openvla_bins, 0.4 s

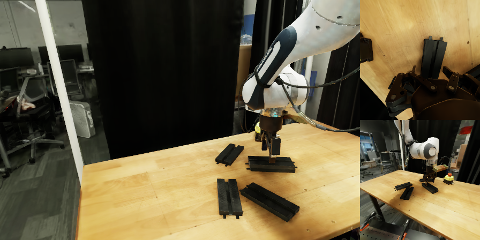R 325 134 841, 7 94 35, -6 35 -93, 84. Camera 479, -5 -93 -35

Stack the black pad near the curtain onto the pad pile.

82 117 164 123 29 92 255
